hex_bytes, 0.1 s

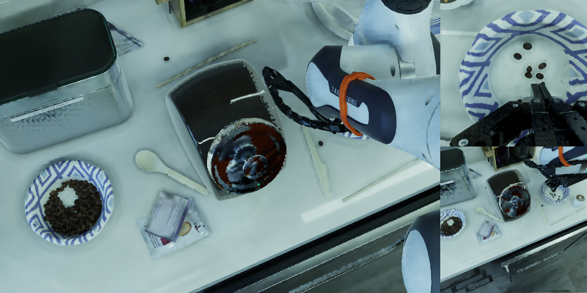R 243 1081 477, 0 100 1, -90 1 -44, 4. Camera 1118, 0 94 33, 100 0 0

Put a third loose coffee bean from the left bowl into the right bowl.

7FF80080A800800800FF6
